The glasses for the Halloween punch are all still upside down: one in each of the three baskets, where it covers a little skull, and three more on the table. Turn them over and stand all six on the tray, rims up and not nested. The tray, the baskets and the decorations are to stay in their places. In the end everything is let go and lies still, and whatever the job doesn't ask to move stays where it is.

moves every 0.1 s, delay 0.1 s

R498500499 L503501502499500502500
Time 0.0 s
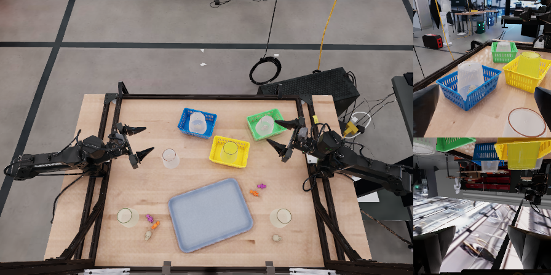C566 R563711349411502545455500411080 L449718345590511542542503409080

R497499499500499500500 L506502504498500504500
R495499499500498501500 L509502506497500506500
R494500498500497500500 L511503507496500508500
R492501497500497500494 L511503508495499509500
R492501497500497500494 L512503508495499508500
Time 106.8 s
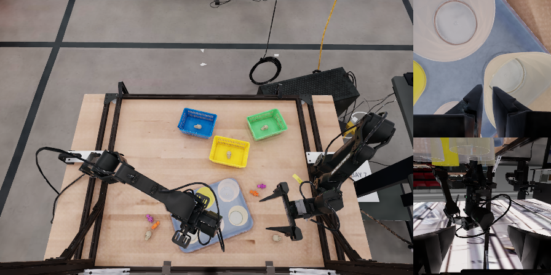C566 R547709272401498485515501401079 L492742268508599488455493411004

L500505500
L500502500
L499502500500500501515
L500502500500500501515
L500502501500500500512
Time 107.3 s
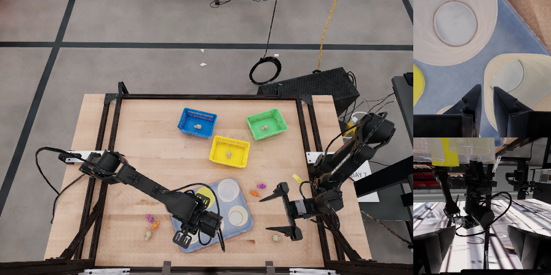C566 R547709272401498485515501401079 L492744268508599488455493411011

hold
hold
hold
hold
L500495500
L499490500
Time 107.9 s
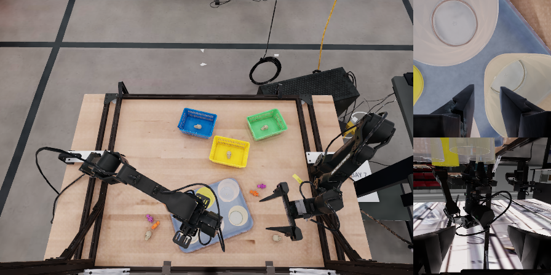C566 R547709272401498485515501401079 L492744268508599487455492411017

L499487500
L499486501
L499486502499500499500
L499485501
L498486501499500497508
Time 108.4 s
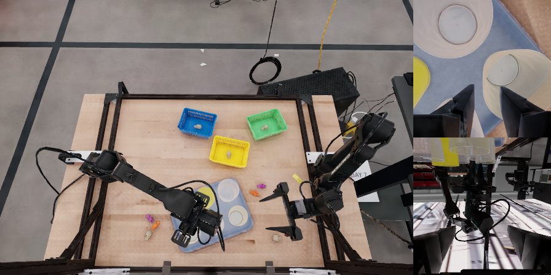C566 R547709272401498485515501401079 L492737268509599487455492411017

L497487501498500496508
L498493501498500497505
L498494501498500497510
L497492502498500496510
L497493502498500496506
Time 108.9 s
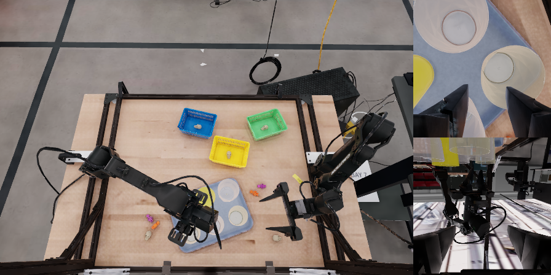C566 R547709272401498485515501401079 L491732269515598484455492411031

L497494502498500496514
L496494501497500496513
L496494502497500495508
L497496502498500497500
L498496501498500497515
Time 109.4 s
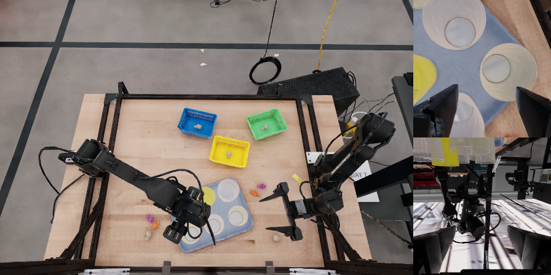C566 R547709272401498485515501401079 L489729270522595480454492412046

L497496502498500496515
L497496501498500496509
L497496501498500497500
L497496501498500497500
L499498501
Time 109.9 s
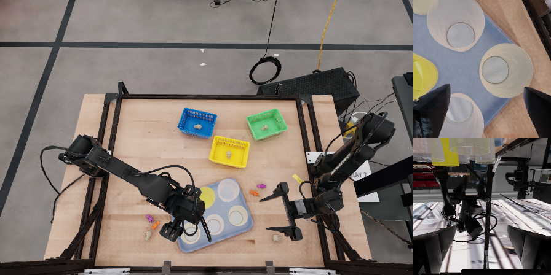C566 R547709272401498485515501401079 L488726270528593477454492412060

L499498501499500498514
L498497501499500497514
L497497501498500497509
L497497501498500497500
L498496501498500497500
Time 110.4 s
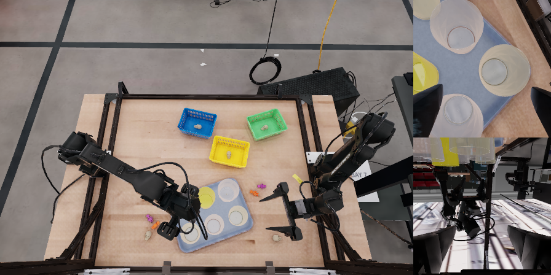C566 R547709272401498485515501401079 L487725271532591474453492412074

L498496501499500497500
L498497501499500497506
L498497501498500497506
L498498501
hold
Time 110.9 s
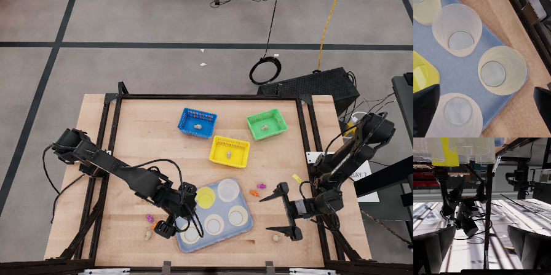C566 R547709272401498485515501401079 L486723271537589472453492412079

hold
hold
hold
hold
hold
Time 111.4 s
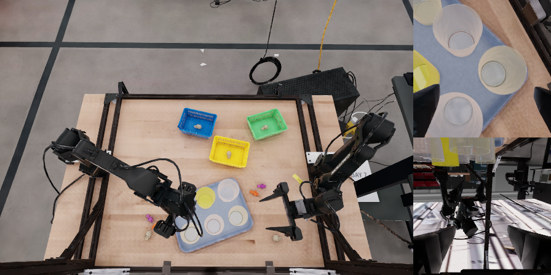C566 R547709272401498485515501401079 L486723271537588472453492412079

hold
hold
hold
hold
hold
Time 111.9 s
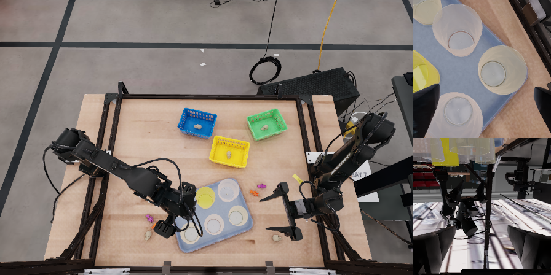C566 R547709272401498485515501401079 L486723271537588472453492412079

hold
hold
hold
hold
hold
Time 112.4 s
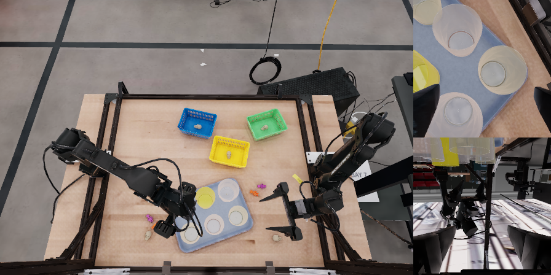C566 R547709272401498485515501401079 L486723271537588472453492412079

done
